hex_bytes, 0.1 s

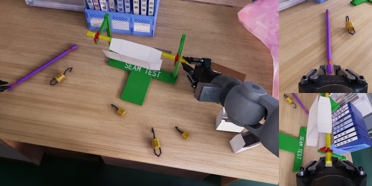R 136 847 463, -37 58 73, 22 -71 67, 15. L -524 1128 507, 55 72 42, 61 0 -79, 22. Camera 1163, 0 92 39, 100 0 0

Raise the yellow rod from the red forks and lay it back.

8007FD7FA800800800FFF800800800800800800C8C
